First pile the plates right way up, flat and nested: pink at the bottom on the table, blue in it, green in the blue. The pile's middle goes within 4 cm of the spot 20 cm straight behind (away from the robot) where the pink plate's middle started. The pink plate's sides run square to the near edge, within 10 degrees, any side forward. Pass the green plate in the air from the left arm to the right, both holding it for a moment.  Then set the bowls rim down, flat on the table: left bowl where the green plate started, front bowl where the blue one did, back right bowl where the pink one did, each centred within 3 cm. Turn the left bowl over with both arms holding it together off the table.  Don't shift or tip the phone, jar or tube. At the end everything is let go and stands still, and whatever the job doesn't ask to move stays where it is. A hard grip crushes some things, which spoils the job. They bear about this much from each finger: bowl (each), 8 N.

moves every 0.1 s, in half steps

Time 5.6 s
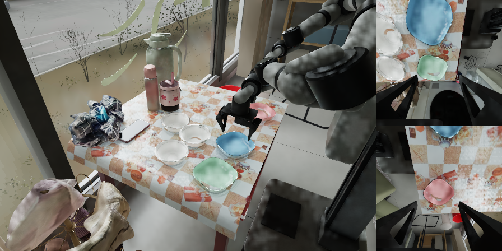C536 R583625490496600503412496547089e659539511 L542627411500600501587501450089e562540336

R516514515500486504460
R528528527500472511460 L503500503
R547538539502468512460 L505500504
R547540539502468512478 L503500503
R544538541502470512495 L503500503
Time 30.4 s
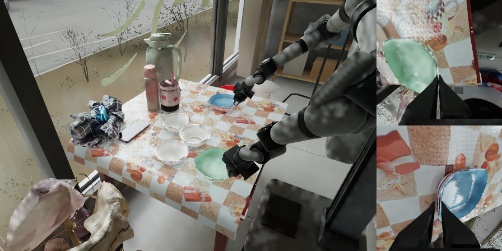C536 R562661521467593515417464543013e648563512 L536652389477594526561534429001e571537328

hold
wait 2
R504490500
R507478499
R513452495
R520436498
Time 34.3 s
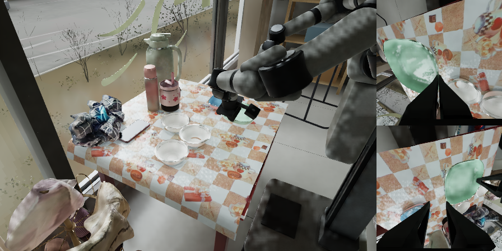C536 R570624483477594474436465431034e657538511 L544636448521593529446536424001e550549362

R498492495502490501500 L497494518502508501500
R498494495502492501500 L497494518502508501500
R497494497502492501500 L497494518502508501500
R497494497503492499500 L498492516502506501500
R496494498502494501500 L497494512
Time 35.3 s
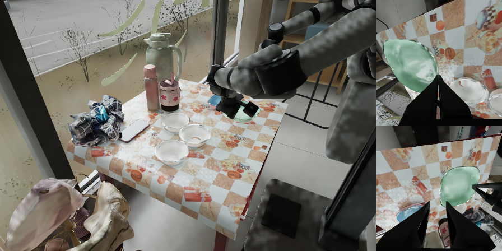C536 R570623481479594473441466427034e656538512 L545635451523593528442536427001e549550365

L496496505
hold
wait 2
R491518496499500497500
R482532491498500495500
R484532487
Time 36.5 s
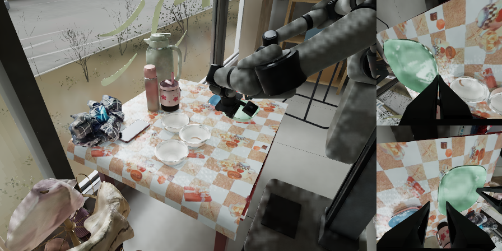C536 R566630479480594473441466426034e650544512 L544635451522593529442536427001e549550365

R500518496
R500518494
R499516493
R499516493
R499514493
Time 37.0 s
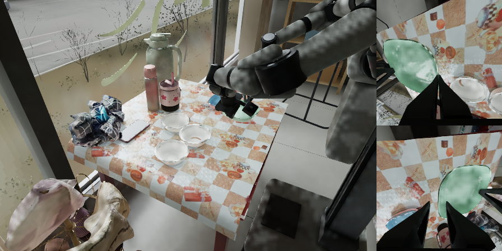C536 R566633479480594473441467426034e649546513 L544635451522593529442536427001e549550365

R500510494498500499488
R500506496498500499488
R502506496500500500493
R504506495
R503504493
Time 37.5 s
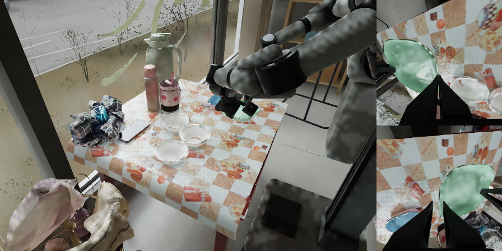C536 R565634479480594473441467426021e649546513 L544635451522593529442536427001e549550365

R502504496
R501502498499502497479
R501502498499502497479
R501500498500500500491
hold
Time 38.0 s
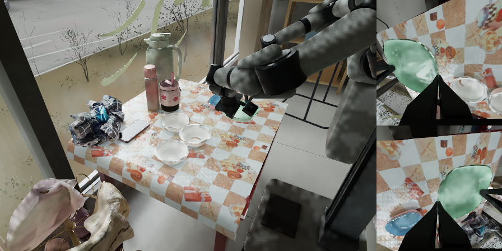C536 R565634478480594473441466427002e649547513 L544635451522593529442536427001e549550365

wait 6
L502500501500500500534
L502500501500500500534
L500502500500500500525
L500502500500500500506
hold
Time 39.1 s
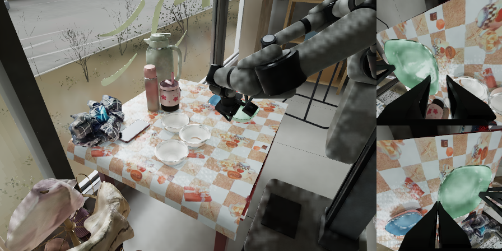C536 R565634479480594473441466427001e649547513 L544635451522593529442536427033e549549365

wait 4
L493476491
L487452484500498500500
R500502517500516500500 L476456479502488501500
R499506534500530500500 L469476476504478502500
R502508544501538498500 L469506475504468500500
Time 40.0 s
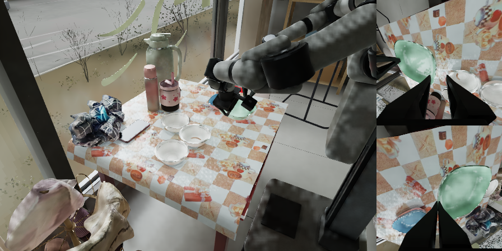C536 R564634483476594476432466435001e651546513 L539627450519592534448538424033e550545361

R504510543501538498500 L476520475504464500500
R503508540500538500500 L481532473505462498500
R502508542500538500500 L483534474506460496500
R503508540500538500500 L477534476508458497500
R502506538500536500500 L480536475506460496500
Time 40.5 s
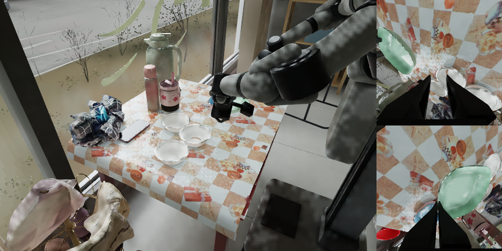C536 R564636494470594486414467461001e655544512 L533633446505589544476544414033e553546352

R502508538500536500500 L480536475506460496500
R501508541499538502500 L479534476506460496500
R499508539499538502500 L482534475508460497500
R501508539500538500500 L482536475508460497500
R500506537499536502500 L483538474507460494500
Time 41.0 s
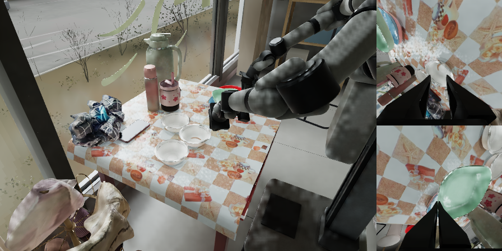C536 R564638505467594497406467491001e657544512 L526640442489586551507551415033e555549347

R499506539499536502500 L482536475506460496500
R499506540499538502500 L482536475506460496500
R499508540500538500500 L486536477507460494500
R496504542501538503500 L484536476506460496500
R493504538501536503500 L483534478508460497500
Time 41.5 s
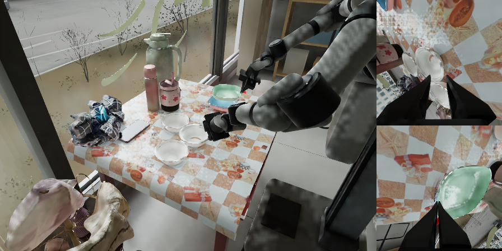C536 R566640515469595508408467522001e656546513 L520647437473582550536557426033e556555345

R495504522499520502500 L493522486505476498500
R493506517499516502500 L500512494501492498500
R495510524501520503500
R495510524501520503500
R495512511499512502500 L499500497
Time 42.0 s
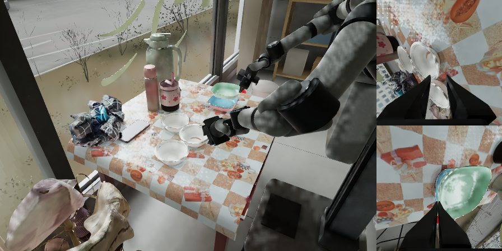C536 R565642519470594513413467536001e655549513 L519650435470582549541557429033e556557345

R495512507499506502500 L499500497
R496512505
R497510507502504501500
R495508507
R494508504501504503500
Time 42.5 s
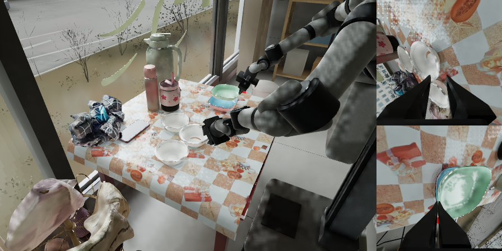C536 R565645520470595514414467539001e654551513 L519650435470582549542557429033e556557345

R496510505
R498506506
R496502505
R494498504
R494498504
R495498502
R495498502
